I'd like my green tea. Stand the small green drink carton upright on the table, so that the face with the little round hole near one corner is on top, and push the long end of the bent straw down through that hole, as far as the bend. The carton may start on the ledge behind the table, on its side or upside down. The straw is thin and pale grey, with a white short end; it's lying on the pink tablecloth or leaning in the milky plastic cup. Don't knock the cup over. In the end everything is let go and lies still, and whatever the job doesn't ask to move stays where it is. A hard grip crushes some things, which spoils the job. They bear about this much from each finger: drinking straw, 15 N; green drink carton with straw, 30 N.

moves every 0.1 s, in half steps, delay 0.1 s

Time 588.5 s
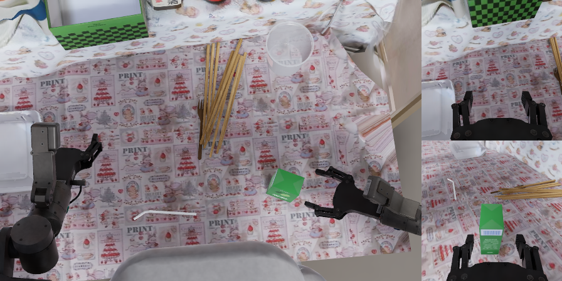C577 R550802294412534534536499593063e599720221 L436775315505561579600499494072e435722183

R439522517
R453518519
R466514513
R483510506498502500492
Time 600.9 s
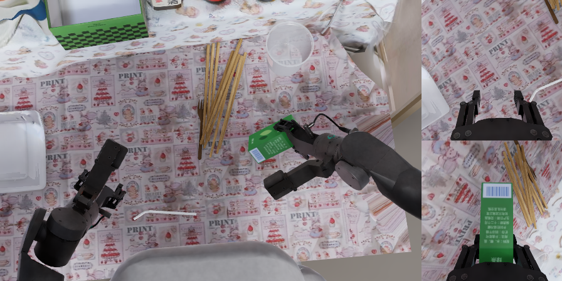C577 R538806322459582540440443556039e613705251 L448798297511588546586515451050e416721192

R492494501527484480490 L515530478485518508500
R490494501527482480490 L515528478487518508495
R492494501527482478490 L517528480487518506500
R492494503525484477490 L518530476487520504495
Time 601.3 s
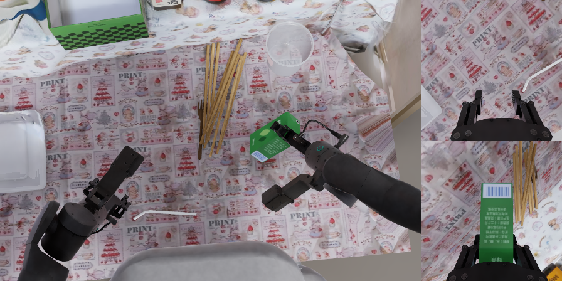C577 R538805323466579552425444536039e613706251 L452804292512593536578513439044e411722198

R489494505525486477490 L515528480487520504500
R489492506526486475490e486518498 L513528478487518504494
R489492505524484473490 L513528480487518504500
R492494503522486473490 L515530478487520504494
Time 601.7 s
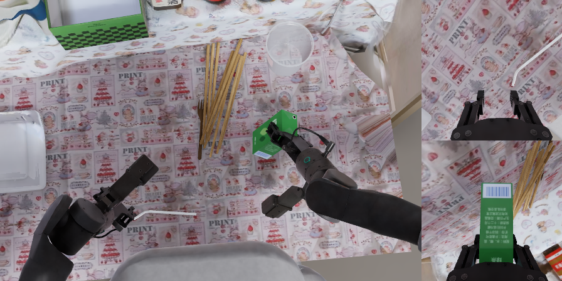C577 R537804325474574563412455517039e611708251 L455810287514596525569508429038e408723205

R492494503522486473490 L513528480487520504500
R493492507522488475490 L513528480487518504495
R495494507520490477490 L510524483490516503500
R495496505515492482490 L508518487492512501500
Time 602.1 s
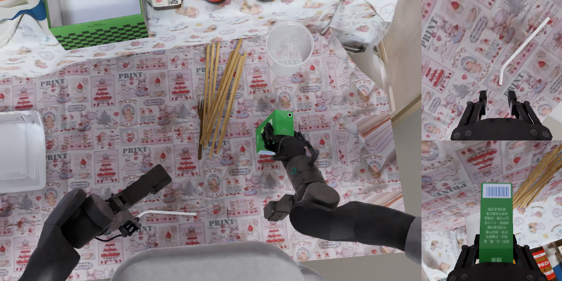C577 R536803325482568571404472502039e607712252 L458816282514598514559503420031e406723211

R493494505515492480490 L501508496496506501500
R495492507520490473490
R493502505515492478490 Le507504493
R496514501506496487490 Le509504491
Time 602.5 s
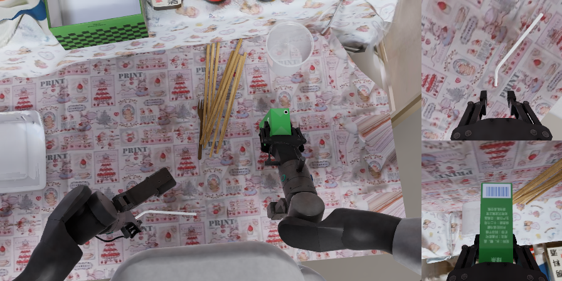C577 R535802327488561578401488494039e604714254 L459817281514598511556501417031e405723214

R497514504505498491490
R497512504505496491490
R498512502505496491490
R500510502505496491490
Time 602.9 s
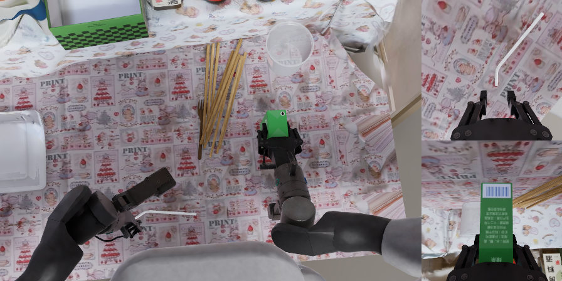C577 R535805327491559580400496491039e601717254 L459817281514598511556501417031e406724213

R498506502505498495490
hold
hold
hold
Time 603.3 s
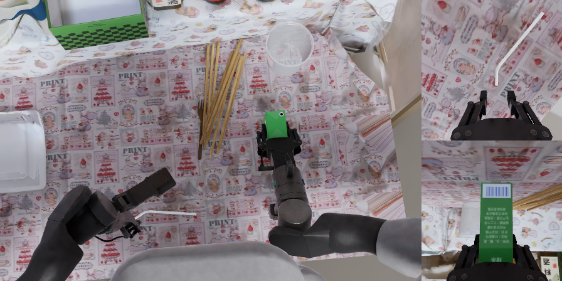C577 R535806327492558581400500490039e599718255 L459817281514598510556501417031e406724213

hold
hold
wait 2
R500504500 L504518503500502500490
R500508500 L506532503500502500490
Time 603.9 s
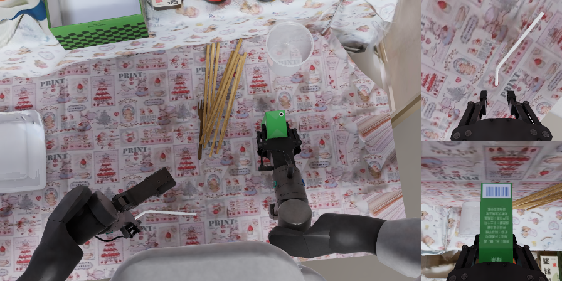C577 R535806327492557581400500490039e599718255 L459818281514598510556501417029e406724213

R500508500 L504524503500500500493
R498508498 L503520505500500500490
R498508498 L505520507502502500491
R498508498 L505520505502502500494
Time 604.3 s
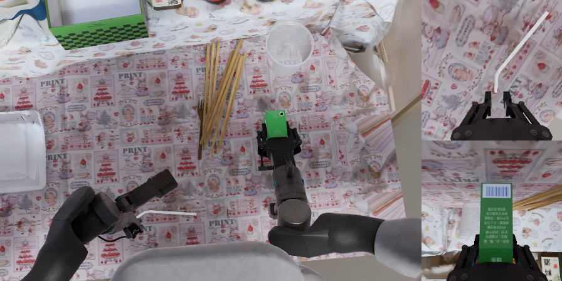C577 R535807327492557582400500490039e598719255 L460823281515598510555500417016e409726214

R498508498 L504514503
R499506496 L501512504
R499504496 L501512506
R498504498 L503512505
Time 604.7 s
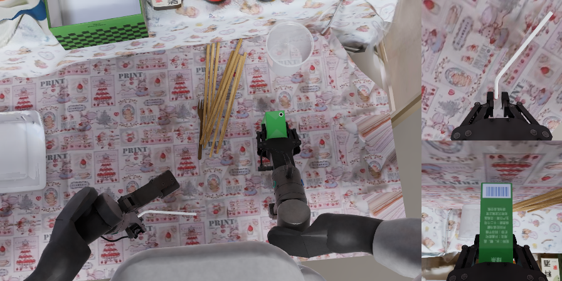C577 R535808327492557582400500490039e598719255 L460826281515598510555500417012e410727215

R498504498 L503510505
R500504498 L501508504
R500504498 L501506504e512506498
R500504500500500500525 L501504504500500500493e510506497
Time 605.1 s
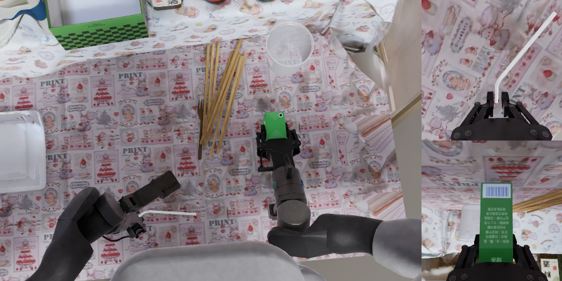C577 R535809327492557582400500490039e598719254 L461828282515598511555501416012e411727215

R500502500500500500526 L500502500498498500493
R500502498498500500519
hold
hold
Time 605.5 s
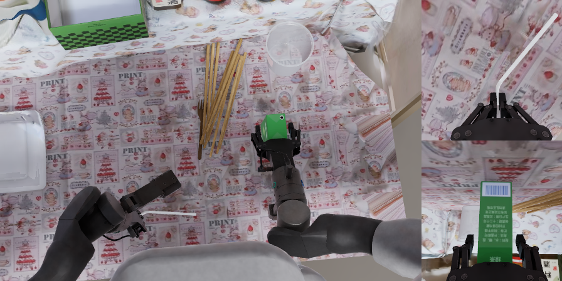C577 R535809327492557582400500490063e598719254 L461829282515598510555500417004e413728215

hold
hold
hold
hold
hold
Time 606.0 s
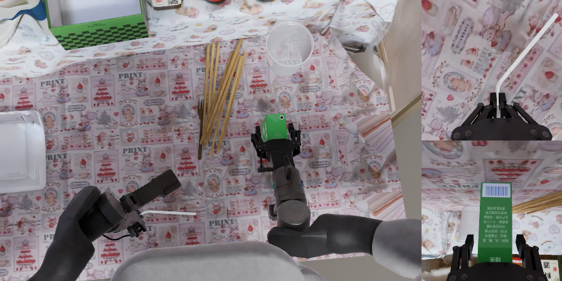C577 R535809327492558581400500490063e598719254 L461829282515598510555500417004e412728215

hold
R502490486 L504470501502502500500
R502478472 L506440503504504499500
R501476462 L506428503504506499500
R500486474 L502456498
R503480466500500502500 L519458511508516497500
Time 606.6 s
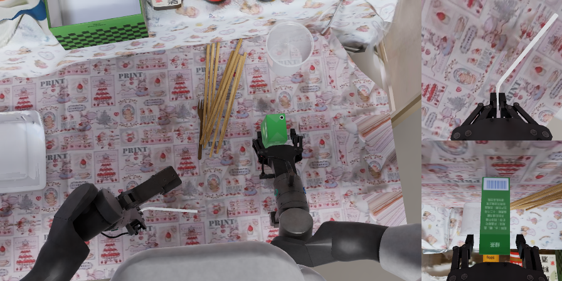C577 R535805322492558581400499490063e601717253 L462818283516598512554502416004e408725214

R507466452499500504500 L534446519517528494500
R513462466492502513500 L540448530523534493500
R519462495489504523500 L539464526523532495500
R525460520490506527500 L539472524523532497500
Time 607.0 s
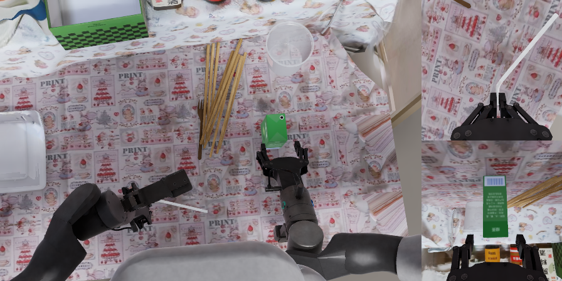C577 R537800315489561578401493491063e607712250 L468809288522595520538511408004e404723216

R524462528488506527500 L541472524523532497500
R524464530488506525500 L541474526525530497500e495498509
R524464530489504523500 L538474528526530500500e497498508
R524470528487504522500 L541474524524530499500
